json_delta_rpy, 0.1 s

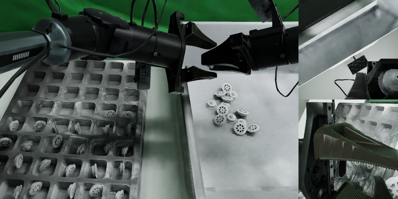R 419 -80 181, 30 80 -51, 41 -59 -69, 27. L 418 -72 183, 22 -89 -40, 86 -1 51, 53. Camera 29 33 509, 66 1 -75, 2 -100 1

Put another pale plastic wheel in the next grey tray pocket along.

{"right": {"position": {"x": 0.9, "y": -0.1, "z": 0.8}, "rotation": {"roll": 0.1, "pitch": -0.1, "yaw": -0.3}, "grip": 0.04}, "left": {"grip": 0.54}}
